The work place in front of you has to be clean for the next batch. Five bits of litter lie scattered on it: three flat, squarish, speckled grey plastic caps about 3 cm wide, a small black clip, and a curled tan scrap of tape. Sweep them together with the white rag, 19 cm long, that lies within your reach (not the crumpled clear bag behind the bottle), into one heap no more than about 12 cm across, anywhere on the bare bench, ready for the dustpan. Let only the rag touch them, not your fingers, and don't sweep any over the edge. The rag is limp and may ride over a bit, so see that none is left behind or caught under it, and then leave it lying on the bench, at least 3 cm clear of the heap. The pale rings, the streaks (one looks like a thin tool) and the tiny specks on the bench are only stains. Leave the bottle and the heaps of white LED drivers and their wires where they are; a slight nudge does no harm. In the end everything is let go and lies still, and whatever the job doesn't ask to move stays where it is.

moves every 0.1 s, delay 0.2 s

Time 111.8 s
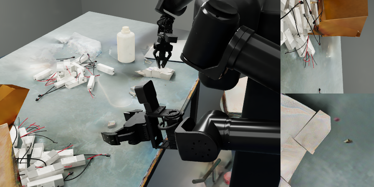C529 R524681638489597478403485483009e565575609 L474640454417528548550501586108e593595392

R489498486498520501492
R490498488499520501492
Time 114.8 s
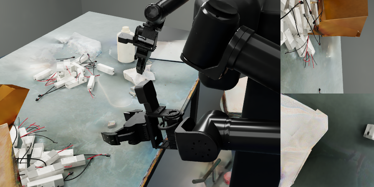C529 R498680624488597523543484589009e566570610 L474640454417528548550501586108e593595392

R493501497499518501492
R493501495500517501492
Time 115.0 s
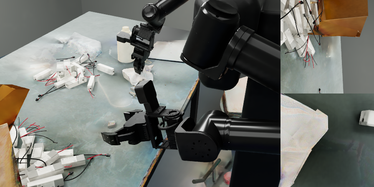C529 R496680625492597525556484581009e564571610 L474640454417528548550501586108e593595392

R495501481500513500492
R496501466499509500492
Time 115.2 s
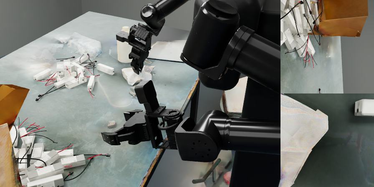C529 R495680625494596526566484573009e563572609 L474640454417528548550501586108e593595392

R498502458498505500492
R500502458
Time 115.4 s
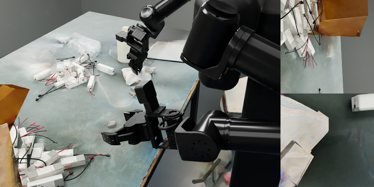C529 R494680621497596527573484567009e562573609 L474640454417528548550501586108e593595392

R501501458
R501501471
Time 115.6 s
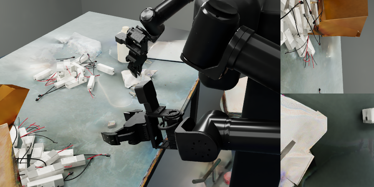C529 R493680614497596527575484565009e562574609 L474640454417528548550501586108e593595392

R501501471499501499492
R502501467499503499492
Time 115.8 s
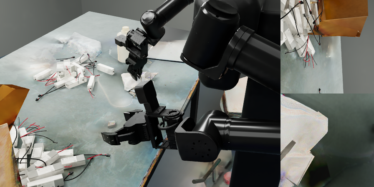C529 R493680607497596527575484565009e561574609 L474640454417528548550501586108e593595392

R502502457498502500492
R503502471
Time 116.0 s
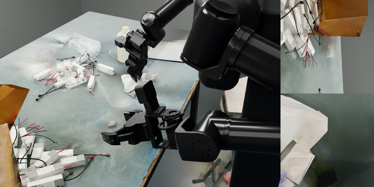C529 R493680602498596527576484563009e561575609 L474640454417528548550501586108e593595392

R506502470499506499492
R508501467500511499492
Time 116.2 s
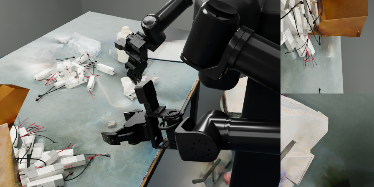C529 R494680595498596527577485562009e559576608 L474640454417528548550501586108e593595392

R509502457498511499492
R507502471498507499492
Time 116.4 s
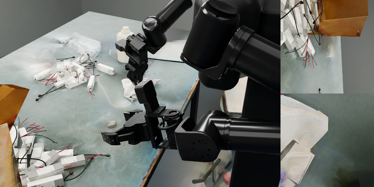C529 R495680590500596527581484557009e558578607 L474640454417528548550501586108e593595392

R506502474498510499492
R507501472499517499492
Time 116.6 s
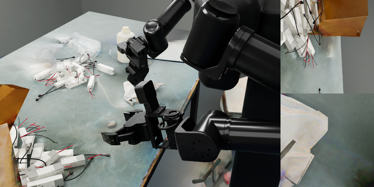C529 R496680583502596527585484551009e556580606 L474640454417528548550501586108e593595392

R505501467499519499492
R503502471499519500492e477509488
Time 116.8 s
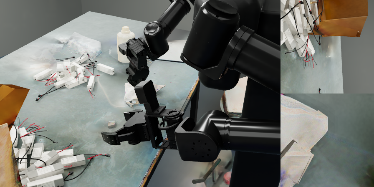C529 R497680579504596526589484542009e554582605 L474640454417528548550501586108e593595392

R502502473499519500492e475507487
R501500473499518499492
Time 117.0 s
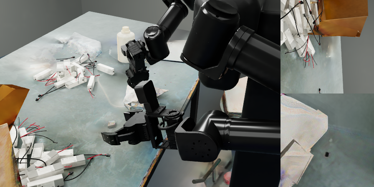C529 R497680574508596525595485529009e551585603 L474640454417528548550501586108e593595392

R500500472499519499492
R499501472499519500492
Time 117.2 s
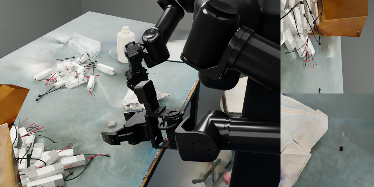C529 R498680569511596524598485515009e546586600 L474640454417528548550501586108e593595392

R494502472499513500492
R490501474499507499492
